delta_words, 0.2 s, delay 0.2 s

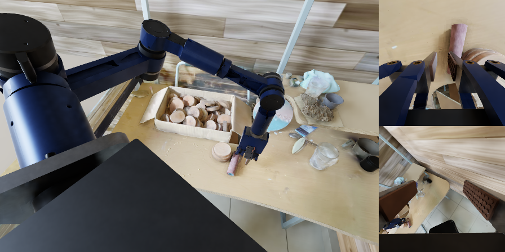R 623 240 -131, 52 64 56, 40 40 -82, 75. L 226 660 368, 0 100 0, -93 0 36, 20. Base. Head 42 50. Camera 720, 0 77 64, 100 0 0

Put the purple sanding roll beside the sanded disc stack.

R right 0 tipaway 0 L left 35 up 14 near 9 cw 2 open 27 E500500
